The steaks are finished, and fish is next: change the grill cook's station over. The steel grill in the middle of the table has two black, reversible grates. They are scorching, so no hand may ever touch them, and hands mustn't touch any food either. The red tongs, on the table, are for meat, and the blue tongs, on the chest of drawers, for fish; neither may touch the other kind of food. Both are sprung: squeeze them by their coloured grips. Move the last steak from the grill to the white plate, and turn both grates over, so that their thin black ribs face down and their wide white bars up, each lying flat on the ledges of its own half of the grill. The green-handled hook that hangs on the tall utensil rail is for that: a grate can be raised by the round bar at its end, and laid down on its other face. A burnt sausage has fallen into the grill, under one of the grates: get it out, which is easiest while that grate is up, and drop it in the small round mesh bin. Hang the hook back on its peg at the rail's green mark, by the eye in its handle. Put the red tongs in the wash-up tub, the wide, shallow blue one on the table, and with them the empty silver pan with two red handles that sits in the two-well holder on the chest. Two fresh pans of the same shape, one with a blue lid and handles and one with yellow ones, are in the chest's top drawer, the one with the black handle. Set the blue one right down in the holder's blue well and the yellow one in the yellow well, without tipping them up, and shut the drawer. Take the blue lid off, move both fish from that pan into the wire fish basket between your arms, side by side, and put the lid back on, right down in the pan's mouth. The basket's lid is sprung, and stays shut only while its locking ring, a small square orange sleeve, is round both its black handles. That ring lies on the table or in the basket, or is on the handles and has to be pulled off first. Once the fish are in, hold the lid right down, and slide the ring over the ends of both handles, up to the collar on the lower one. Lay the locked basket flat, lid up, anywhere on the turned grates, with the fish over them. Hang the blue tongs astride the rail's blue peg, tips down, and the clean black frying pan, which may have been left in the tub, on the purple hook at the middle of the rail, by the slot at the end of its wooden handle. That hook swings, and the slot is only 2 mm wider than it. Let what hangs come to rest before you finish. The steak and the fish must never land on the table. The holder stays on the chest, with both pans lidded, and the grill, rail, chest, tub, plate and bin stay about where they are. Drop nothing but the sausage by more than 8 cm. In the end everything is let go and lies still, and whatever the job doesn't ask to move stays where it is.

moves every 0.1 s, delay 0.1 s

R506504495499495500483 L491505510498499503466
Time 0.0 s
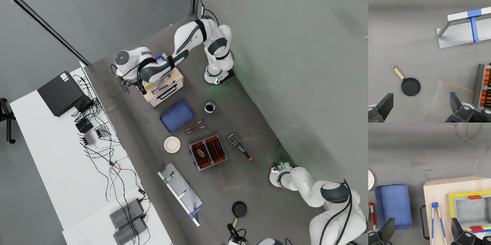C580 R429764353500600501447499585083e534709407 L565758140495600499451499587083e677704189

R512509489499490501483 L481511521497499505466
R518513484498485501485 L473516530495498507468
R518510486498487501500 L479513528495498506484
R522509487497487501500 L481513528494498506500
R524507488496486501500 L482511526493497507500
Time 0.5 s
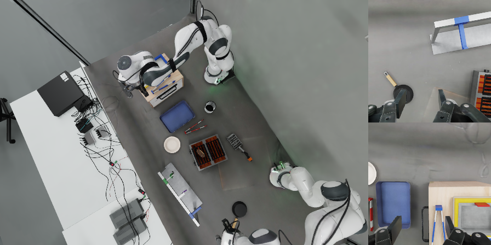C580 R431769348500600500436500577066e535708407 L555763149489599496450498587050e676704190

R527508487496484502500 L479512528493497509500
R524506490496487501500 L487508523494497507500
R526507489496486501500 L487509524493498507500
R526508488496485501500 L485508525493497507500
R527510485495484501500 L481510529492497509500
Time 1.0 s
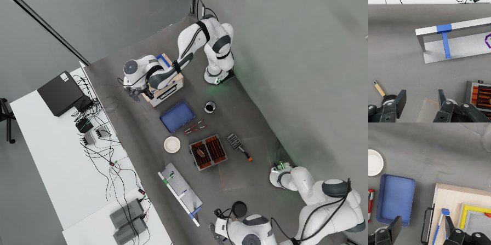C580 R437772343499600498423500564066e539707409 L546769158480598490448498586050e676704192

R524507488496487501500 L486507524494497507500
R525507487495487501500 L485509524494498507500
R526508486495486501500 L483509524493497508500
R528509484494484501500 L477511527492497509500
R525506487495487500500 L482509523494498507500
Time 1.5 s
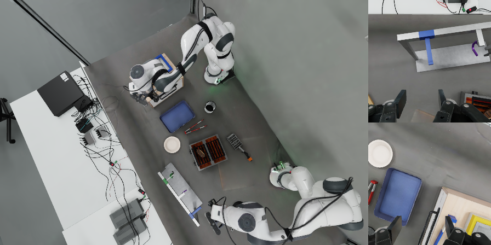C580 R443777338498600496413500550066e542706410 L538774169472594483446500584050e675704194

R526507487495487500500 L479511525495498507500
R526507486495486500500 L475512524494498508500
R528509483494484500500 L470515527494497509500
R525506486494487500500 L475513523495498507500
R525506486494487500500 L474514525495498507500
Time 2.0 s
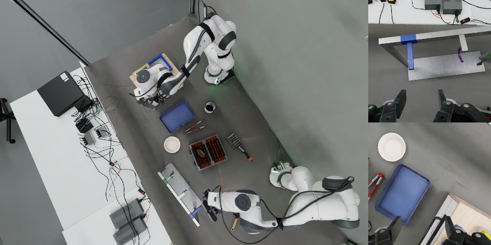C580 R450782333499600494406501533066e544705411 L530779179465590476445501583050e673704195

R526506486494486500500 L471513525495498508500
R528508484494484500500 L467514529494497509500
R524505487495488500500 L473511524496498507500
R525506487495487500500 L471511526496498507500
R526506486495486500500 L468510526496498508500
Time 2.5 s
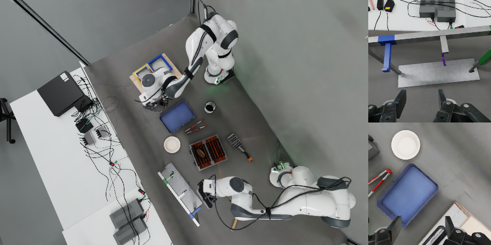C580 R456786328500600491401501517066e546705412 L522785189459586470443502582050e666706195

R528508484494484500500 L463510529495498510500
R524505487495488500500 L469508525496499508500
R525505487495487500500 L467510527497499508500
R526505486495486500500 L465510528496498508500
R528507484494484500500 L461511531495498509500
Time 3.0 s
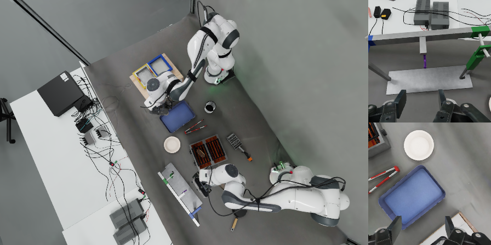C580 R462790322501599489400501499066e547705412 L513790198452580464441501581050e658710196

R524505487494488500500 L468508526496498507500
R524505488495488500500 L467510526496498507500
R525506487495486500500 L466510524495497508500
R527507485494484500500 L463510526494496509500
R523504488495488499500 L470508521495497507500
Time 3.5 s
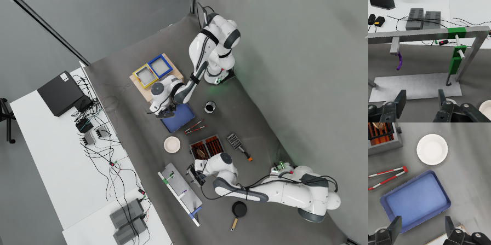C580 R469795317503599487402500481066e548705411 L503795209445573460440500580050e649715198

R523505488495488499500 L468509523495497507500
R523506488495486499500 L466508524494497508500
R524508486494484499500 L463509526493496510500
R521506488495488499500 L469507522494497508500
R523511486495485499500 L477503514496497506500
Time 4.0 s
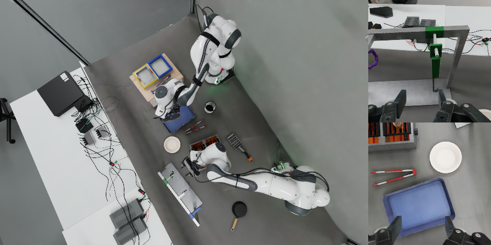C580 R475799313506599485407500464066e548705410 L495801219441566454439500579050e640722203

R526514483495481498500 L484498504498498504500
R529519481495476498500 L488492496498498503500
R530523480495475497500 L491490494498498503500
R528526480495474497500 L493490495498498503500
R526527481495474496500 L494493497498499502500
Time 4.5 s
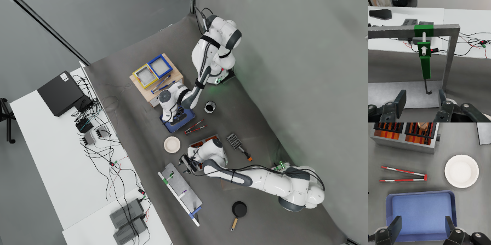C580 R485805308512598484421500439066e548705408 L492802221440565454438499579050e636725205

R523527483496474495500 L495494498498499502500
R522527484496474495500 L495494498498499502500
R521526485496474495500 L495494498498499502500
R521525485497474494500 L495494498498499502500
R521524485497474494500 L495494498498499502500
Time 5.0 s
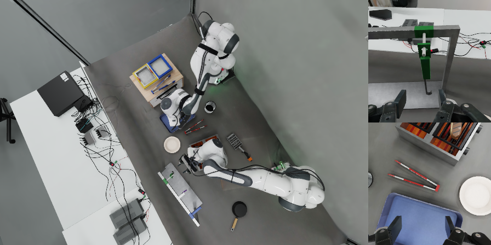C580 R493817305521597488446501416066e544707402 L492802221440565454438499579050e636725205

R521523484497473493500 L496495498
R521523483497473493500 L497497499
R521523483497473493500 L498499500
R521523483498474493500
R521523484498474493500
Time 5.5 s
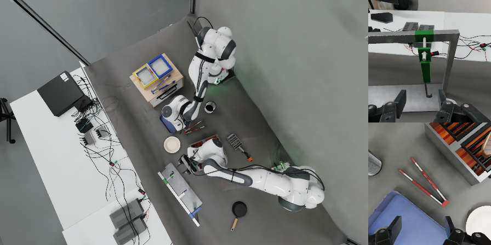C580 R500827303530595495479502402066e540711395 L491800220439564452438499578050e636725205

R521524484498474493500
R520524485498473493500
R519524486498473494500
R517524487499473494500
R510516490500480496500
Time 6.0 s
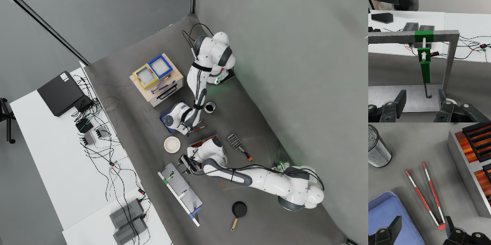C580 R509837299538593504512499401066e536715387 L490800220439563452438499578050e636726205

R508515492500481497500
R506514493500482498500
R506513494500482499500
R504509495501487499500
R504508496501488499500
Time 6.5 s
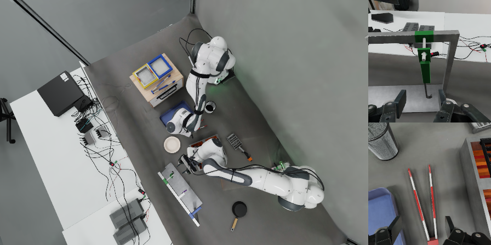C580 R513843297540591510532497405066e534719381 L490800220439563452438499578050e636726205

R502506496501489499500
R502506497501489500500
R502507497501489500500
R503507496501489500500
R503507496501489499500
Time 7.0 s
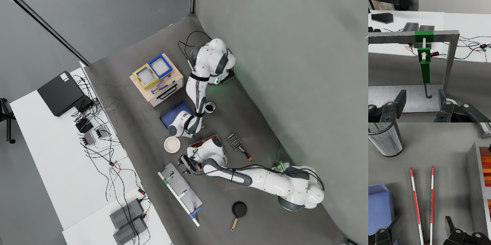C580 R515846297539591514542496409066e533722378 L490800220439563452437499578050e636726205

R501505497501491499500
R499503497501494500500
R497501498501496501500
R497499499501497501500e494503500
R497498499501497501500e495502500
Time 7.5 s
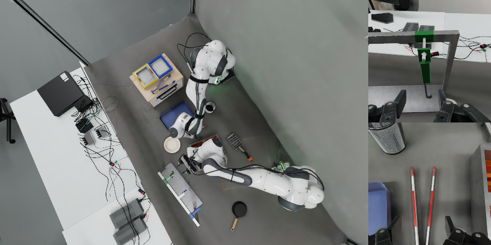C580 R516848296539590517547496412066e532723377 L490800220439563452437499578050e636726205

R497498499
R496499499
R496499499
R496499499
R496499499
R496499499
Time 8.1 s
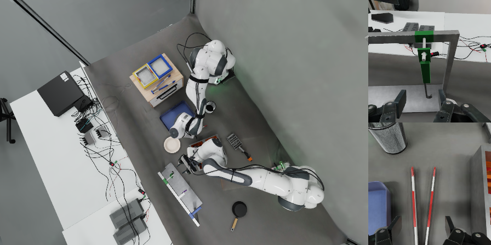C580 R516848296539591517548496412066e531723377 L490800220439563452437499578050e636726205

R497499499
R498499499
hold
hold
hold
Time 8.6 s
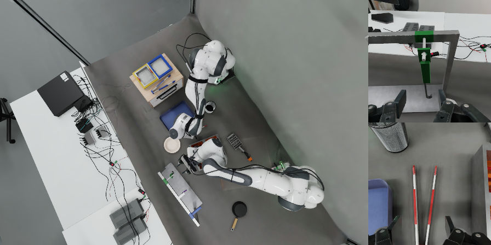C580 R515848295539590518549497413066e531724377 L490800220439563452437499578050e636726205

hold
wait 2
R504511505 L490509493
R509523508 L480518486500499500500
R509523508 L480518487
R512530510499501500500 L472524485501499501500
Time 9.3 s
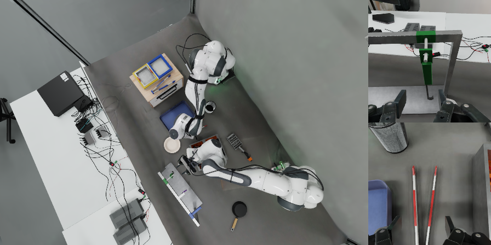C580 R516851296539590519548497413066e530725376 L489803217440563450436500577050e634728205

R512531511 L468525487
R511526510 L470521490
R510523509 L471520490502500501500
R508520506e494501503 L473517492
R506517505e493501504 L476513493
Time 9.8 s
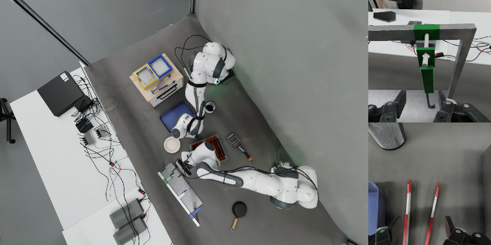C580 R519860299539590519548498412066e529727374 L482811212442563449434500575050e628735205

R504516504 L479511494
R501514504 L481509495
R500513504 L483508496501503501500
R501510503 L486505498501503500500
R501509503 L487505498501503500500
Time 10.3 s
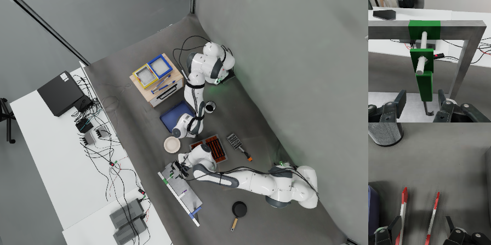C580 R520864299540590519548497412067e527728374 L477814209442563448433499574050e625739205

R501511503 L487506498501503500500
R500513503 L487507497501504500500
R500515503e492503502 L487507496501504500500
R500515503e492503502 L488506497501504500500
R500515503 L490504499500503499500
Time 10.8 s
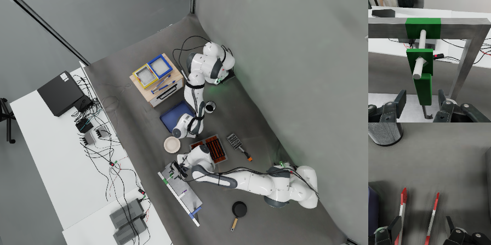C580 R520864299539590519548497412067e526729374 L476816208441563449433498574050e623741204

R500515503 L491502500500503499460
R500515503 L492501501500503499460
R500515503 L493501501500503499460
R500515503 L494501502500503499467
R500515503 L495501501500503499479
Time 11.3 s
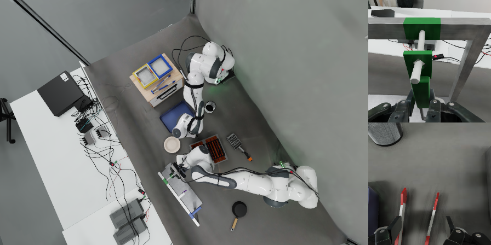C580 R520864299540590519548497412067e525729374 L475816208441563449434499575021e623742204

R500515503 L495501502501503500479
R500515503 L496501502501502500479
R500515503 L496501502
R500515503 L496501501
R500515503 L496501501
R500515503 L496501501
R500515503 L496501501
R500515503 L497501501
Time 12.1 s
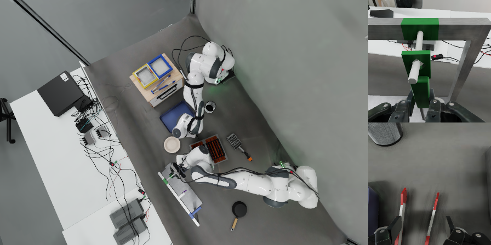C580 R520864299540590519548497412067e525729374 L474816208441563450434498575020e622743204

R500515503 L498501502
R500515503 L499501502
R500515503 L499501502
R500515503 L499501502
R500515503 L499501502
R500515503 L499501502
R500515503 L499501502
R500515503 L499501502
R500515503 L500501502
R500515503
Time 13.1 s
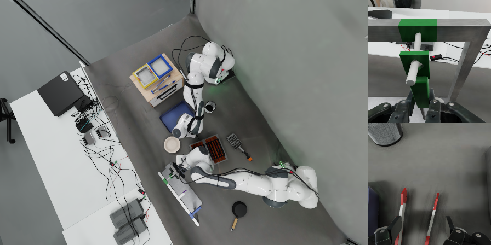C580 R520864299540590519548497412067e525729375 L473816208440563450435498576020e622743204

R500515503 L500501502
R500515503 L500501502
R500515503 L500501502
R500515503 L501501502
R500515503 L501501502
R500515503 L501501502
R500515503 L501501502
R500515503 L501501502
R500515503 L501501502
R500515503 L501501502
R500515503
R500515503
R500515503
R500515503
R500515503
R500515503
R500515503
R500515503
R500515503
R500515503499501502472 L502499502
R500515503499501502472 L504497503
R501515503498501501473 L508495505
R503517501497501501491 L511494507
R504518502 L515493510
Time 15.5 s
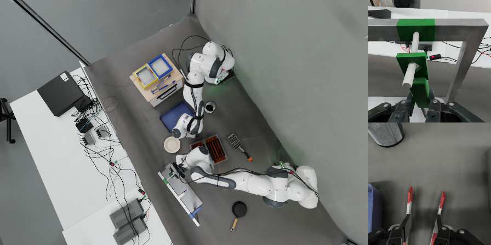C580 R519863299539590519547498412039e525729375 L473816208440563451435498576020e622743204

R504518503 L518492512
R503518503 L524490516
R503518503e493504501 L528489520
R503518503e492504501 L534489523
R503518504 L537489524
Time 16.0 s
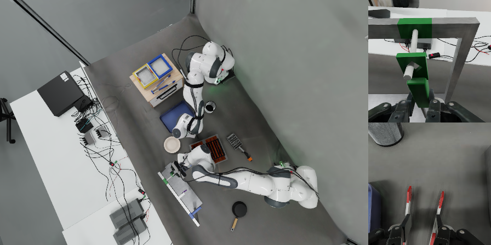C580 R519863299539590519547498412039e525729375 L477814212440563452436498577020e625740205

R503518504 L537490523
R503518504 L531491518
R503517504 L528490511
R503517504 L524487498499496501490
R503517504 L522486490498495502490
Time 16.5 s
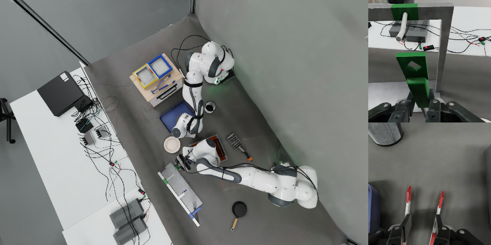C580 R519863299540590518547497412039e524729376 L484815223439565455439498580020e628735207

R503517504 L521484488498494502490
R503517504 L521484489498494502490
R503517504 L520484490498494502490
R503517504e492505500 L520485491498494502490
R503517504e492505501 L519485490498494502490
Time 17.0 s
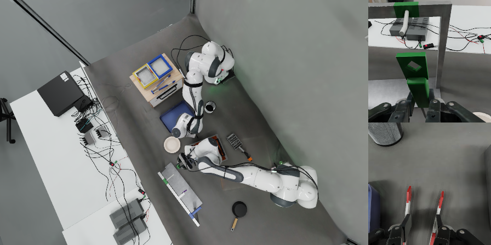C580 R519863299539590518547497412039e523729376 L487814225439565455440499580020e630733207

R503517504 L517486488498494503490
R503517504 L515486486498494503490
R503517504 L514486484498494503490
R503517504 L512486484498494503490
R503517504 L511486484498494503490
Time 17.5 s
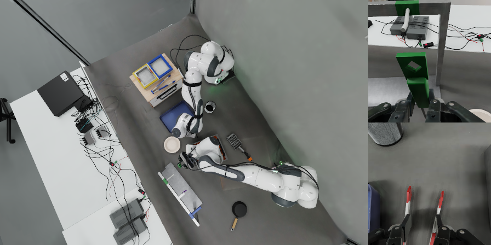C580 R519863299540590518547497412039e522729376 L488814226439565455439499580020e631731208

R503517504 L511486484498494503490
R503517504 L511486484498494503490
R503517504 L511486484498494503490
R503517504 L511486484498494503490
R503517504 L511486484498494502490
R503517504 L509487486498495502490
R503517504 L507490490498497502490
R503517504 L504494493
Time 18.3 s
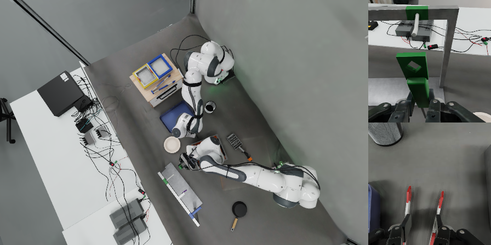C580 R519863299540590518547497412039e522729376 L490811224440564452436499577020e632730207

R503517504 L503497494
R503517504 L502498494
R503517504 L501497494
R503517504 L501496494
R503517504 L501496494
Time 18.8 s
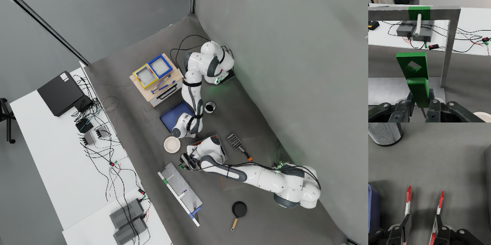C580 R519863299540590518547497412039e522729376 L491812224441564452436499577020e633729207

R503517504 L501496494
R503517504 L501496494
R503517504 L501496494
R503517504 L501495494
R503517504 L500495494
R503517504 L500496496
R503517504 L500497497
R503517504 L500498498
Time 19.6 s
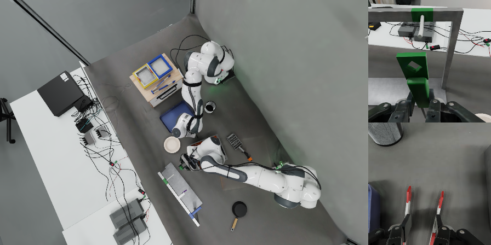C580 R519863299540590518547497412039e522729376 L491811223441564451435499576020e633729207

R503517504 L499498498
R503517504 L499497498
R504517504 L499497498
R503510504 L499497498
R500501502 L499497498
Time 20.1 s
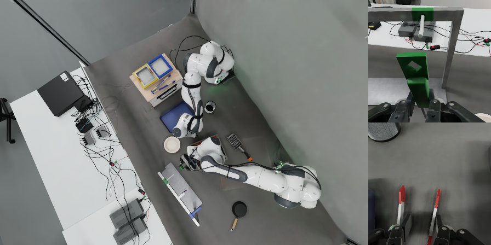C580 R521869300539590518547497412039e521730376 L491811223441564451435499576020e633729207

R499496501 L499497498
R499496501 L499497498
R499496501 L499498499
R499496501
R499496501
